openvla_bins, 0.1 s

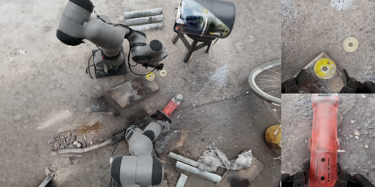R 155 178 1434, 32 -18 93, 77 62 -14, 53. L 79 -175 1393, 0 23 97, 97 22 -5, 74. Camera 1465, 0 -23 -97

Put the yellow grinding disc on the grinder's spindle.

128 128 128 128 128 128 38 126 138 138 128 129 130 213
